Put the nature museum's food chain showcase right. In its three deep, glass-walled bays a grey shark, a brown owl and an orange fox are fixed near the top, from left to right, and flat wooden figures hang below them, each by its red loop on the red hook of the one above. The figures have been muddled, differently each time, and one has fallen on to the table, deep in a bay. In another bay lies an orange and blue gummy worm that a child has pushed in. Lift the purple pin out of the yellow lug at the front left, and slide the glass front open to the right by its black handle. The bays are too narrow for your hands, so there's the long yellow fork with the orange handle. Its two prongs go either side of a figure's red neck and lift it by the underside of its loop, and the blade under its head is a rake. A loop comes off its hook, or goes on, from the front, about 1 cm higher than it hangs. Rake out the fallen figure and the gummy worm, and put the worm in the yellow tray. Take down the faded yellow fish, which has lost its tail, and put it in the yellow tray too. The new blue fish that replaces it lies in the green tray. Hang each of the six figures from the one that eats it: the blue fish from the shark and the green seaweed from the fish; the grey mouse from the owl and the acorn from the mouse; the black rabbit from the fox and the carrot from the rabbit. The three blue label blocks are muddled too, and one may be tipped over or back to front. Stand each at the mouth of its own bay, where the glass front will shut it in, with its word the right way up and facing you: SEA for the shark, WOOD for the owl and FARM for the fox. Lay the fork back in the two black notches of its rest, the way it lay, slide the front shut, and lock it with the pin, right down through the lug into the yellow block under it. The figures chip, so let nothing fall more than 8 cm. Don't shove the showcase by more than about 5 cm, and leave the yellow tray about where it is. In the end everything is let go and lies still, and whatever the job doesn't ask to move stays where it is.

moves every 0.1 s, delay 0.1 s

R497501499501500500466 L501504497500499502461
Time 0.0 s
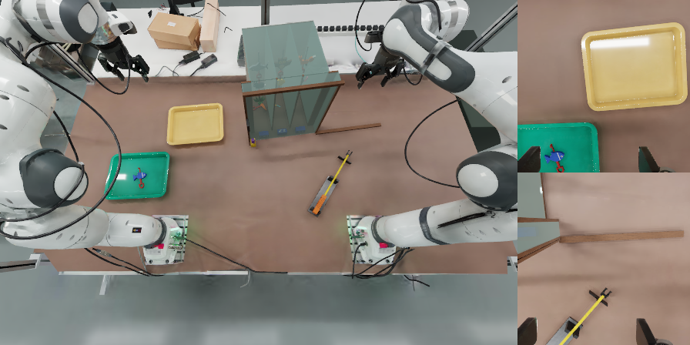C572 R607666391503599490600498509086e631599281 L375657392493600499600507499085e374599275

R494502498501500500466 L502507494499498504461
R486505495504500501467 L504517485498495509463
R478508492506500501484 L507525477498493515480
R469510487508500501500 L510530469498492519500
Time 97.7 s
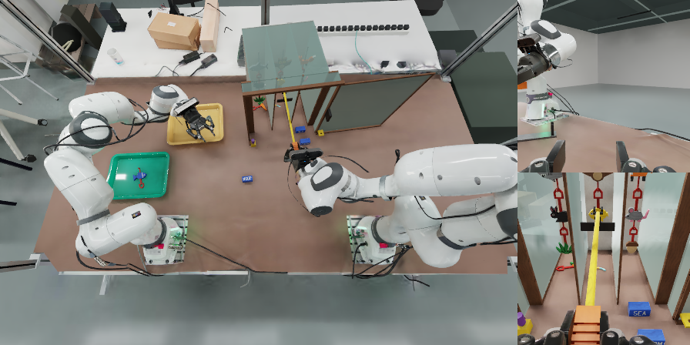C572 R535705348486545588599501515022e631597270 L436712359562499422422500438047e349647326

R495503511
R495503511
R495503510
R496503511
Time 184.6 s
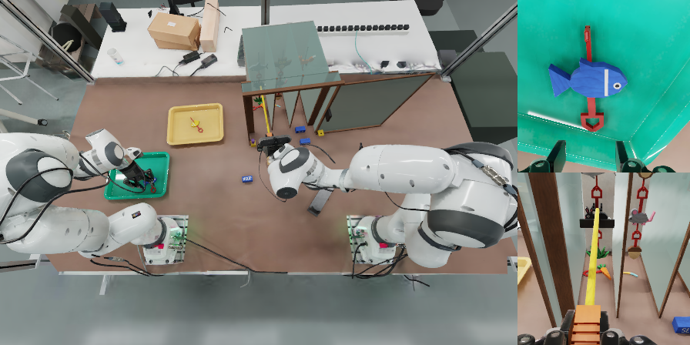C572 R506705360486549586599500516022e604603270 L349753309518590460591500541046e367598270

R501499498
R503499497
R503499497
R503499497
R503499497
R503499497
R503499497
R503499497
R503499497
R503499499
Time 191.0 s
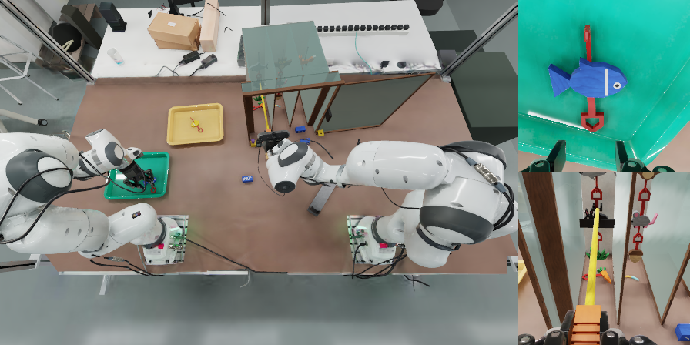C572 R506705365486549586599500516022e602604271 L349753309518590460591500541046e367598270

hold
hold
hold
hold
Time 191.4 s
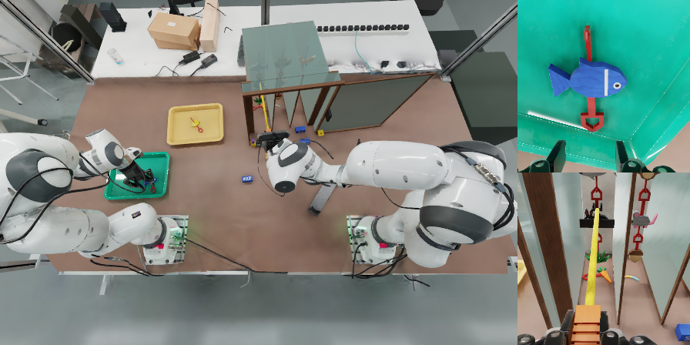C572 R506705365486549586599500516022e602604271 L349753309518590460591500541046e367598270

hold
hold
hold
hold
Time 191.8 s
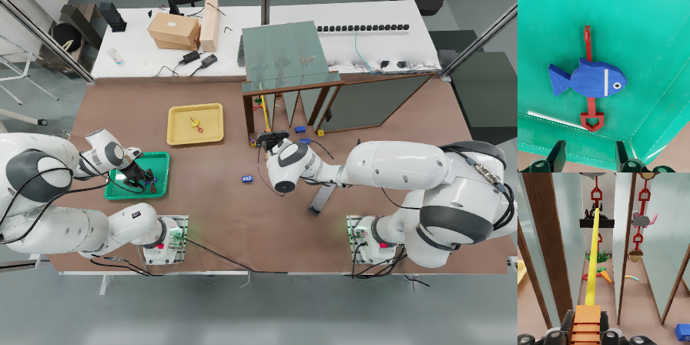C572 R506705365486549586599500516022e602604271 L349753309518590460591500541046e367598270

hold
hold
hold
hold
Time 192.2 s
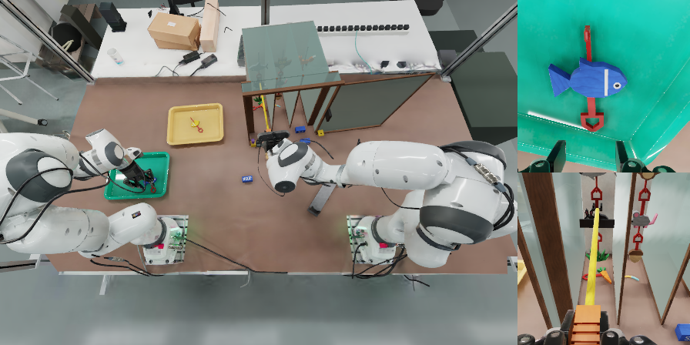C572 R506705365486549586599500516022e602604271 L349753309518590460591500541046e367598270

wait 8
R500498500
R499496500
R499492500501500501490
R499488501501501502490
R499485501
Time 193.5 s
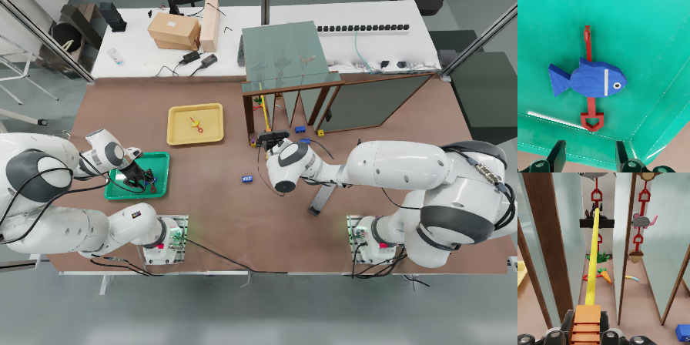C572 R505704365486549586599501516022e603604271 L349753309518590460591500541046e367598270

R499484501501501503490
R500488501
R500493501
R501497501
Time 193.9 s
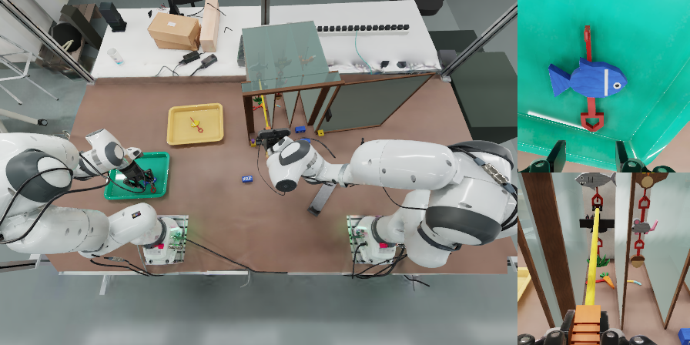C572 R505700365485548586599503515022e604603271 L349753309518590460591500541046e367598270

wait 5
R502499499
R503499497
R505498493500500500490
R506497490499499500490
R507495487
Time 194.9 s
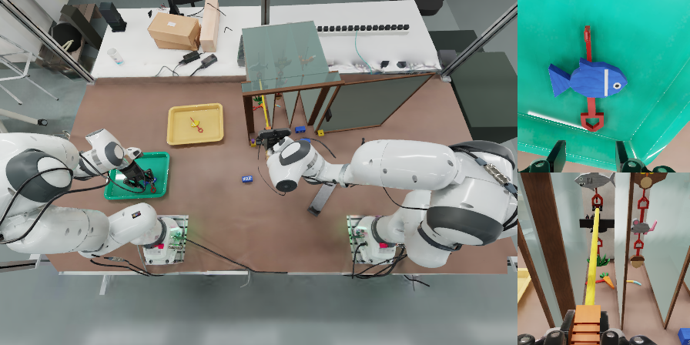C572 R505700364485548586599504515022e605603270 L349753309518590460591500541046e367598270

R507494485
R507494482499499500490
R508495479
R509495473500500498490
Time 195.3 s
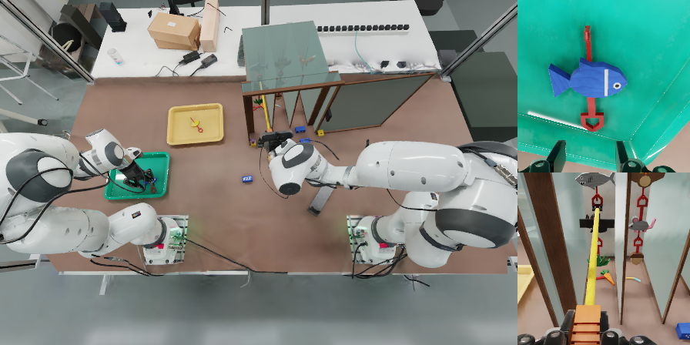C572 R507699361484549586599504517022e608601269 L349753309518590460591500541046e367598270

R510496467
R511497462500502497490
R511498459499502497490
R512499457499503497490
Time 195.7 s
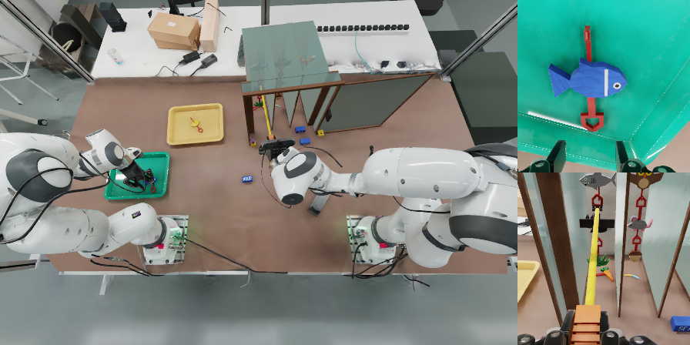C572 R508698352484548586598502518022e612600267 L349753309518590460591500541046e367598270

R512499457498502497490
R512500456498502498490
R512500456498502499490
R513500456498502499490
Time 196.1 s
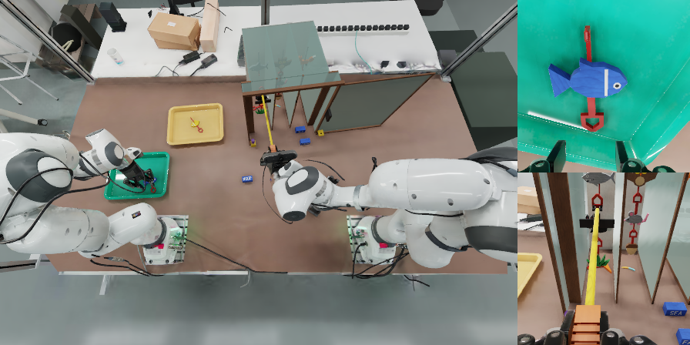C572 R510698339485547587599500517022e615599264 L349753309518590460591500541046e367598270

R513500456498502499490
R513500456498502499490
R512500455498502499490
R525500463498503499490
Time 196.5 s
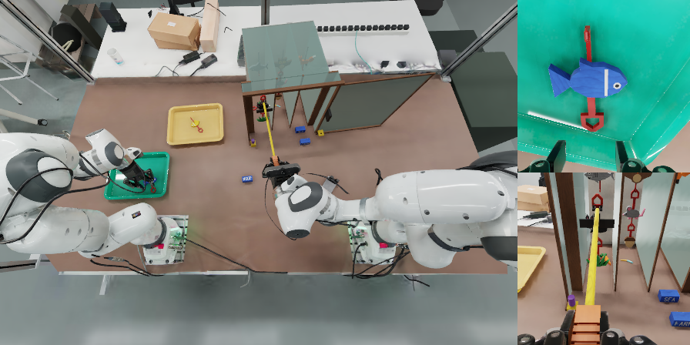C572 R512698326485547587598500517022e619597261 L349753309518590460591500541046e367598270

R537501471498504500490
R537501482497504500490
R543500486497503500490
R547499486497503499490
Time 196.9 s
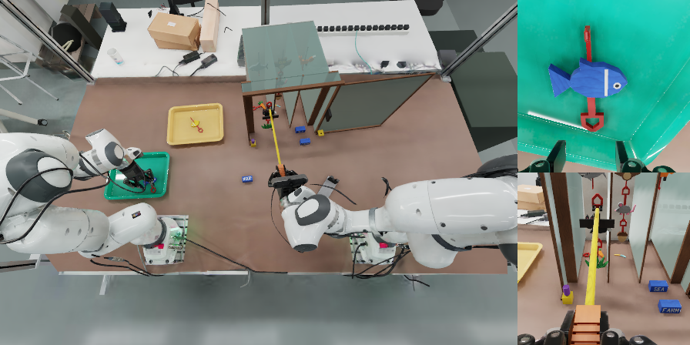C572 R519699319486547587599500516022e624596260 L349753309518590460591500541046e367598270

R541499486497503499490
R543499484498503500490
R545498482498503500490
R539499484498503500490
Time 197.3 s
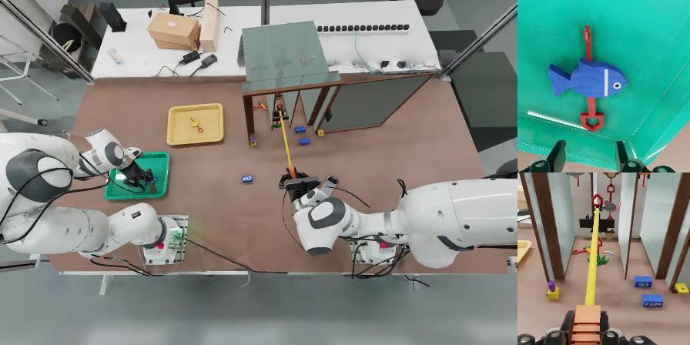C572 R530699316487547587599500514022e634596260 L349753309518590460591500541046e367598270

R542499483498503500490e542502491
R545498483497503500490e547505491
R539497486498503500490
R542497487498503500490
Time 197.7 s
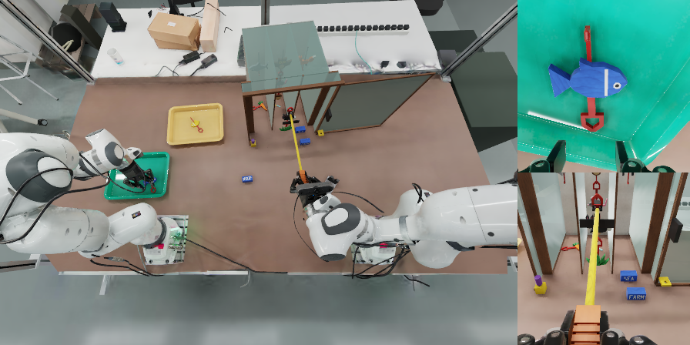C572 R541700312489547587599500513022e644596258 L349753309518590460591500541046e367598270

R546497487498503500490
R539497489498503500490
R538496490498502499490
R537496491498502499490
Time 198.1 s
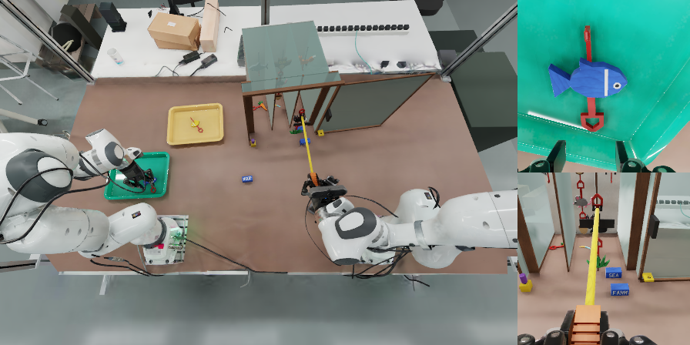C572 R552700310491547588599501510022e655598257 L349753309518590460591500541046e367598270

R532496497498502499490
R527496503498501498490
R517496512497500498490
R509496520497500498490
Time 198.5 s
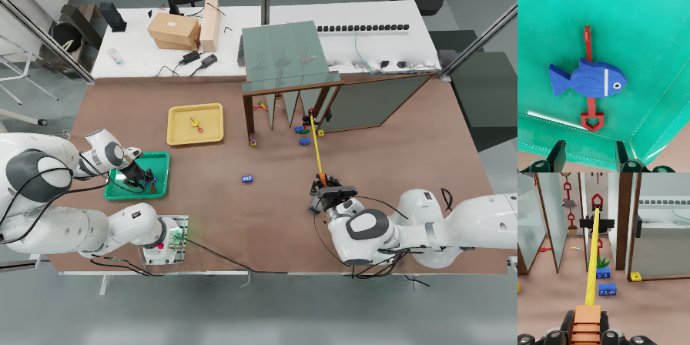C572 R561700310492547588600502508022e664601257 L349753309518590460591500541046e367598270

R502495526497500498490
R496496526498499498490
R494496523498498498490
R493496516498497498490
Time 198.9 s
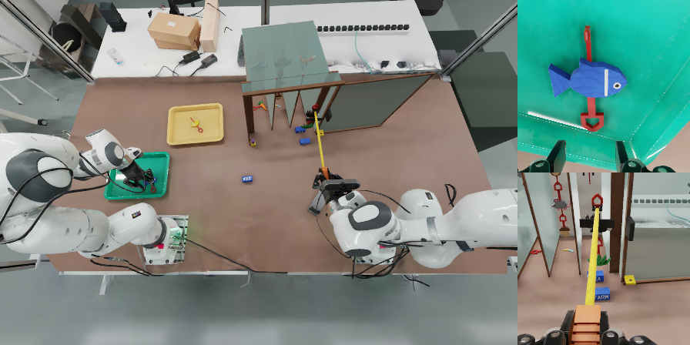C572 R563700317494547588600502506022e667602257 L349753309518590460591500541046e367598270

R492496513498497498490
R491496512498497498490
R491496513498498498490
R491495513499498498490
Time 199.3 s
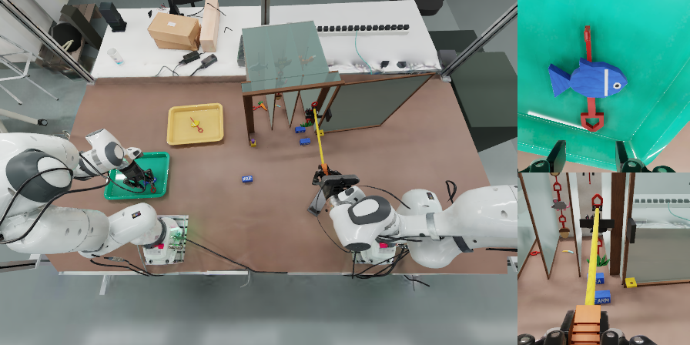C572 R563700320493548588600502506022e667602257 L349753309518590460591500541046e367598270

R491495514499498498490
R490495514499498498490
R490496512498498498490
R490496510498498497490
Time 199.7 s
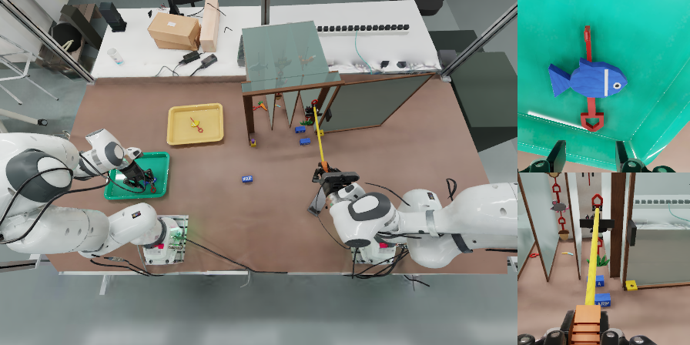C572 R563700323493548588600502506022e667602257 L349753309518590460591500541046e367598270

R489496507498498497490
R489495506499498497490
R489496506499498498490
R489496506499498498490
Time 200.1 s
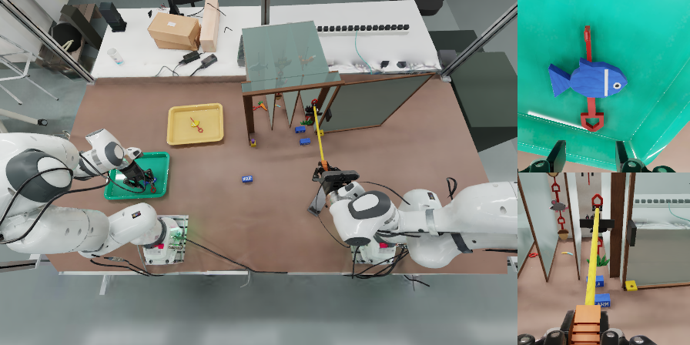C572 R563700323493548587600502507022e667602257 L349753309518590460591500541046e367598270

R491497505
R494499504
R496501502
R498503501
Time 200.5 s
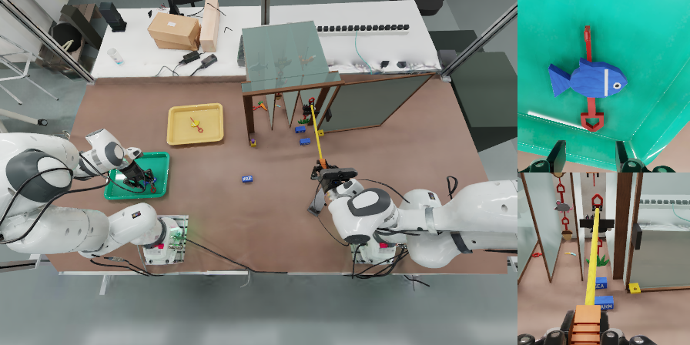C572 R561698325492549587600501508022e666601256 L349753309518590460591500541046e367598270

R499503500
hold
hold
hold
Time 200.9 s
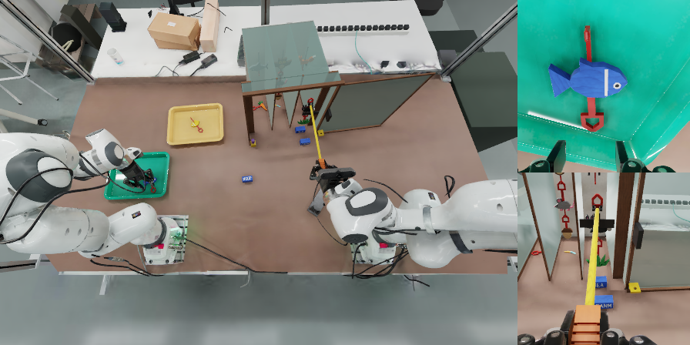C572 R561699325493549587600499508022e664601257 L349753309518590460591500541046e367598270

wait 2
R500499500
R500499502
R500499504
R500499506
R499500507
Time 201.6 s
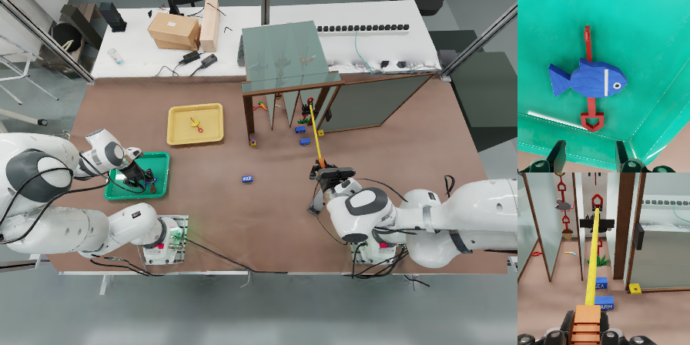C572 R560699326493549587600500509022e664601257 L349753309518590460591500541046e367598270

R499500507
R499500505
R499501503
hold
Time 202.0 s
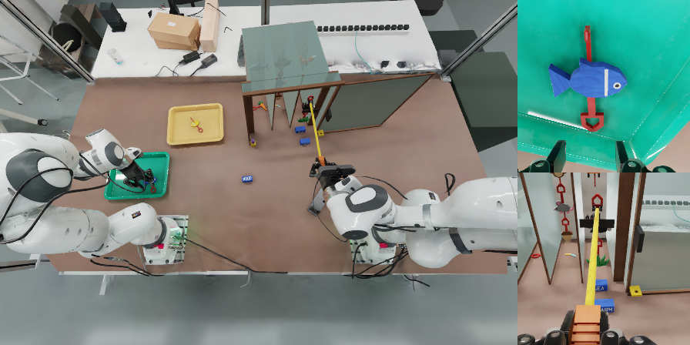C572 R560698328493549587600501508022e664601257 L349753309518590460591500541046e367598270

R499502500
R499502500
R499502500
hold
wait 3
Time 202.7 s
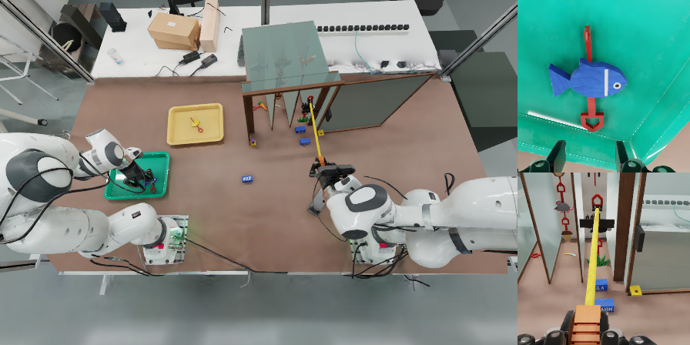C572 R560699328493549587600500508022e664601257 L349753309518590460591500541046e367598270

hold
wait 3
R499499502
R499499504
R498500506
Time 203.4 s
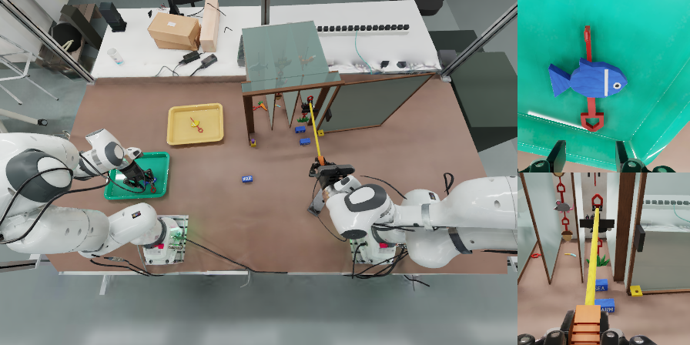C572 R560699328492549587600501508022e663600257 L349753309518590460591500541046e367598270

R498500508500499500490
R498501507
R498501508
R498501508
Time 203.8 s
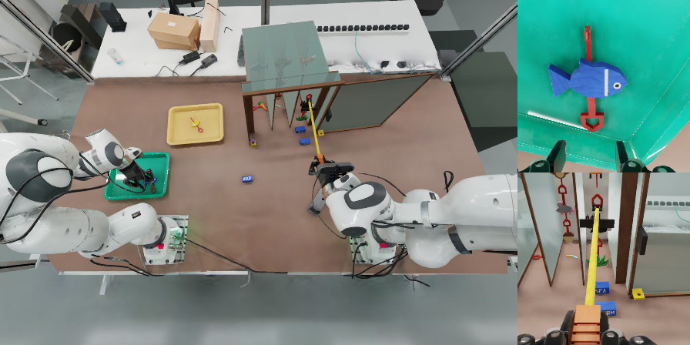C572 R559699330492549587600501509022e663600257 L349753309518590460591500541046e367598270

R498501507
R498501507
R498500508
R498500507
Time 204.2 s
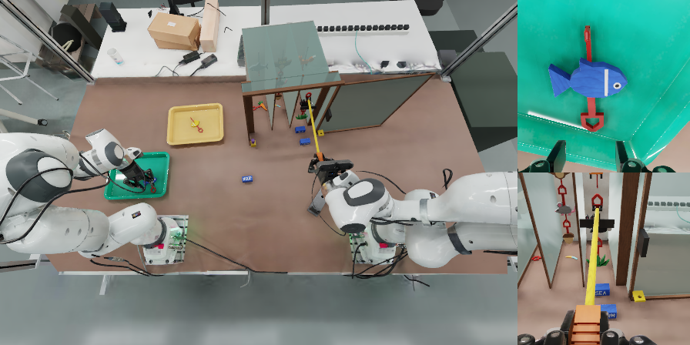C572 R559699332492549587600501509022e662600257 L349753309518590460591500541046e367598270

R498500508
R498500508
R498501507
R498501508
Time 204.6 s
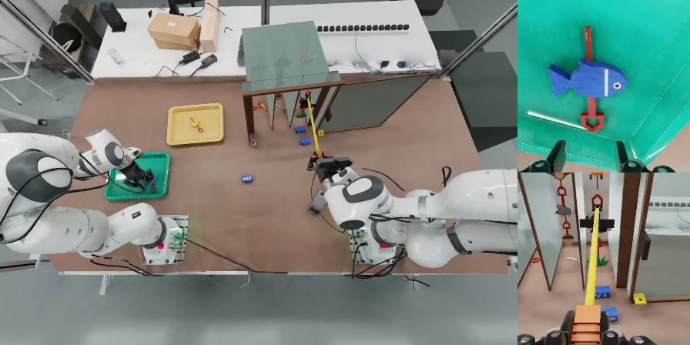C572 R559699335492549587600501509022e660599257 L349753309518590460591500541046e367598270

R497501508
R497500508
R497500508
R497500508
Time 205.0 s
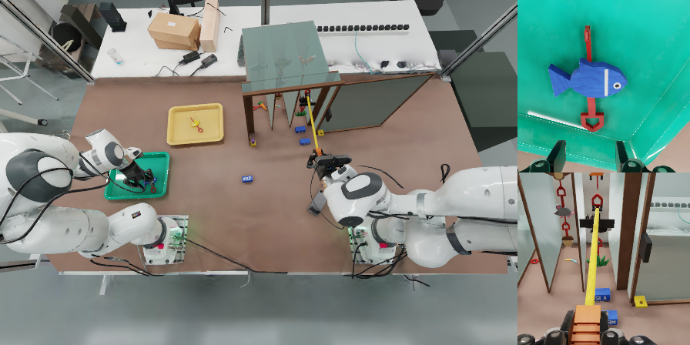C572 R558699337492549587600500509022e659599258 L349753309518590460591500541046e367598270

R498500507
R498500507
R498500508
R497500507
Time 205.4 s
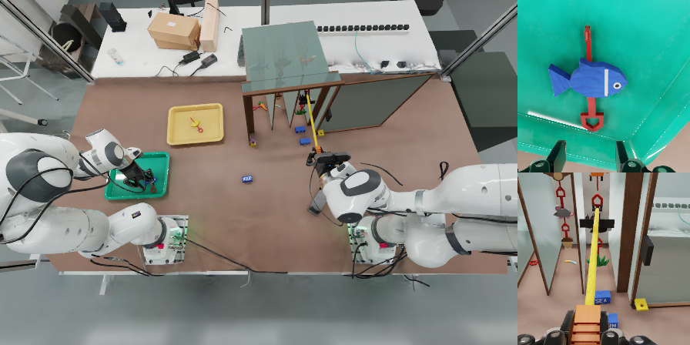C572 R558699340492549587600500509022e657599258 L349753309518590460591500541046e367598270

R497500507
R497500508
R497500507
R497500508
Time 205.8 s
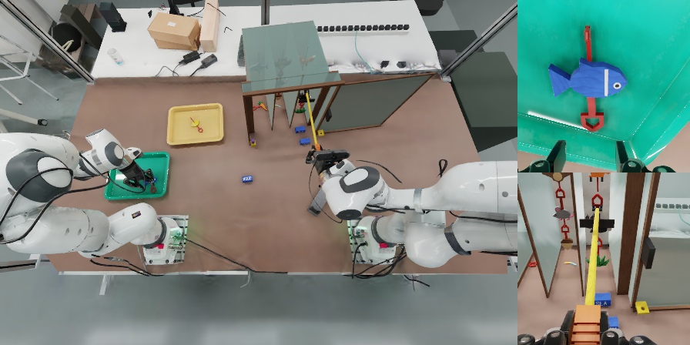C572 R558699342492549587600500509022e656598259 L349753309518590460591500541046e367598270

R497500508
R497500507
R497500507
R497500507
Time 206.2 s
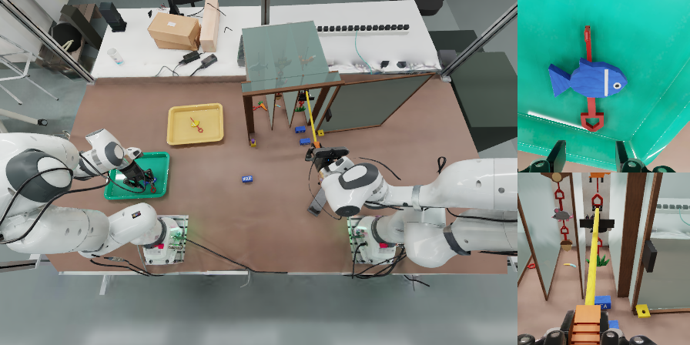C572 R557699345492549587600500509022e655598259 L349753309518590460591500541046e367598270

R497500506
R497500507
R497500508
R497500507
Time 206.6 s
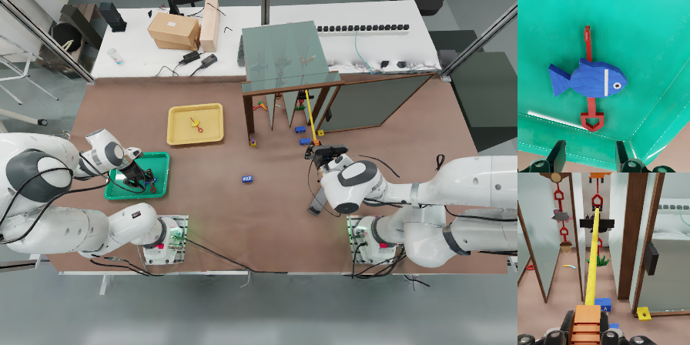C572 R557699347492549587600500509022e653598260 L349753309518590460591500541046e367598270

R497500507
R497500507
R497500507
R497500507
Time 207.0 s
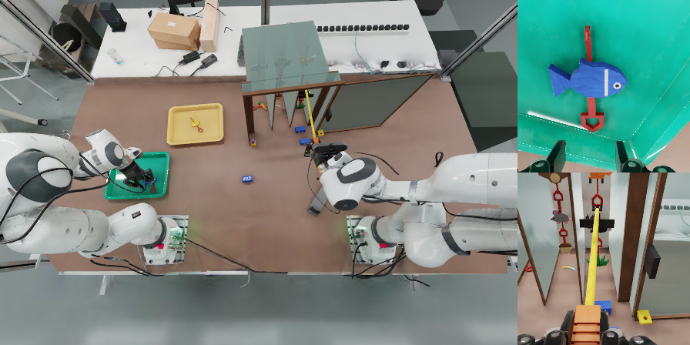C572 R557699350492549587600500509022e652597260 L349753309518590460591500541046e367598270

R498499508499499501490
R498499507
R499499507
R500499507
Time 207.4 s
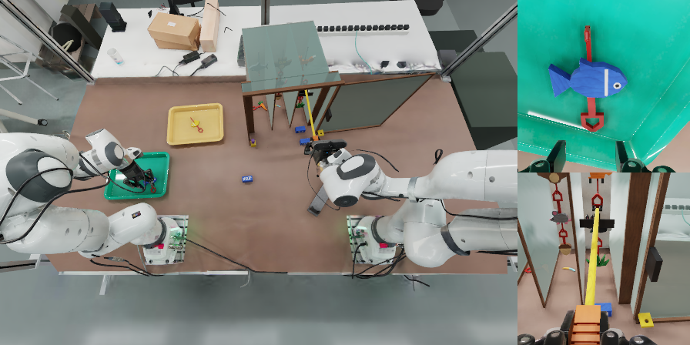C572 R557699353492549587600500509022e651597261 L349753309518590460591500541046e367598270

R499499506
R499499506500499500490
R499499507
R499499506
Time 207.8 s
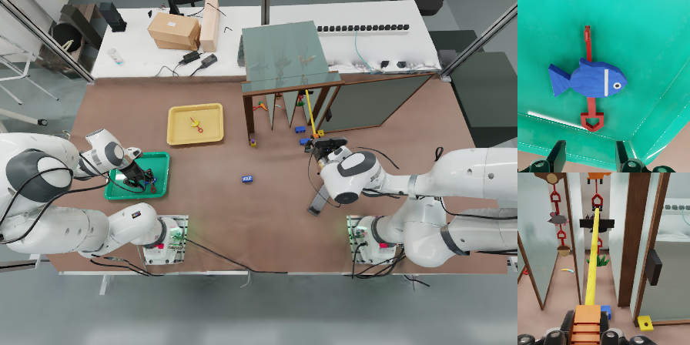C572 R557699355492549587600500509022e650597261 L349753309518590460591500541046e367598270

R499499507
R499499507500498500490
R499499506
R499499506
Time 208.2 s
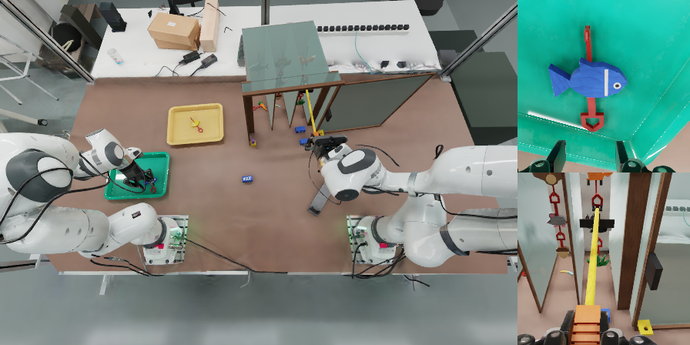C572 R558699357491549587599500510022e650597262 L349753309518590460591500541046e367598270

R499499507
R499498506
R499498507
R499498507
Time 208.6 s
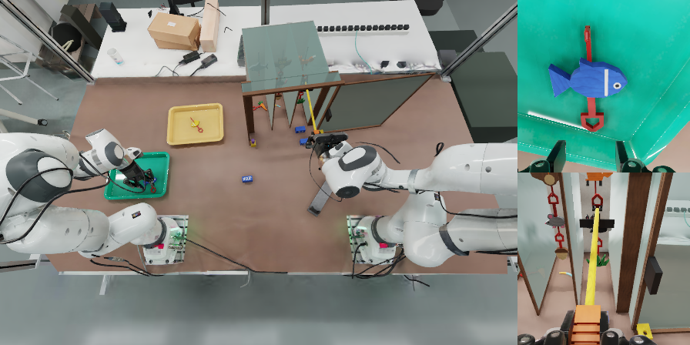C572 R559699360491549587599500511022e649597262 L349753309518590460591500541046e367598270

R498499506
R498499506
R498499507
R498499506
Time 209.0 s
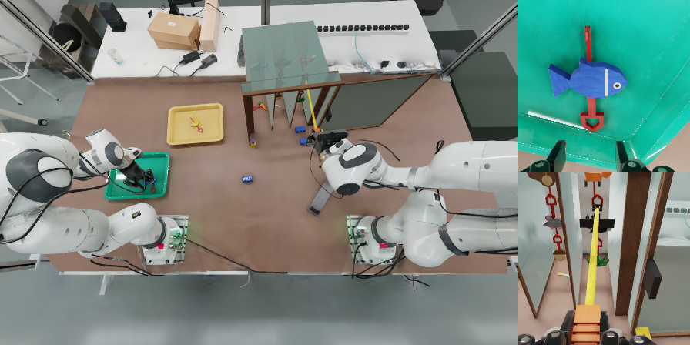C572 R559699362491549587599499511022e648597263 L349753309518590460591500541046e367598270

R498498504
R497498501
R496498499
R496498498
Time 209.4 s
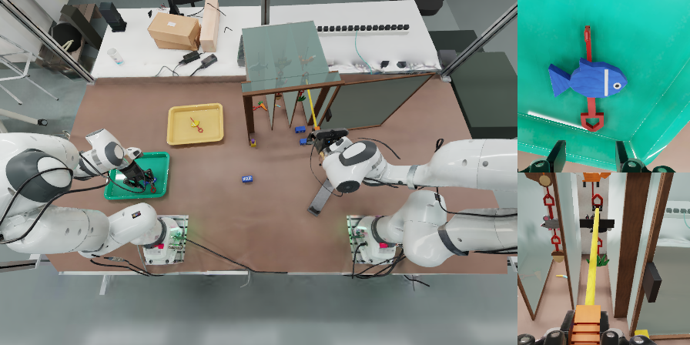C572 R560700364491549587599499511022e648597263 L349753309518590460591500541046e367598270

R496498498
R497498498
R497498499
R498499499
R499499499
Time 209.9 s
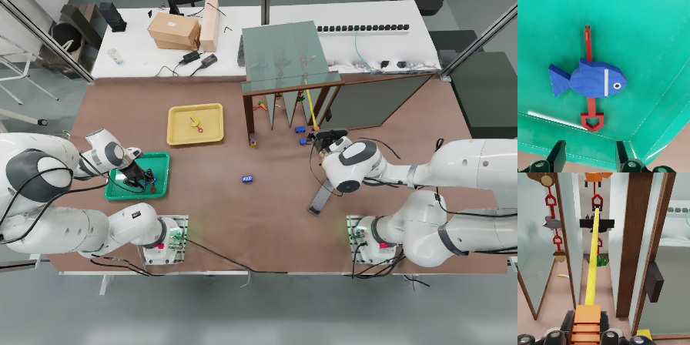C572 R559699364490549587599500511022e648597263 L349753309518590460591500541046e367598270

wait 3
R499499500500499500490
R498499502
R498500504
R498500507
R498501509499499500490
R498502510
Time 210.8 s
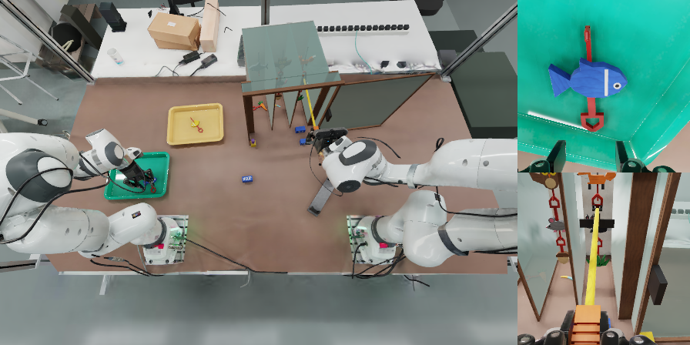C572 R558699364489549587599500513022e648597263 L349753309518590460591500541046e367598270

R499503509
R500503507
R501503505
R501503504
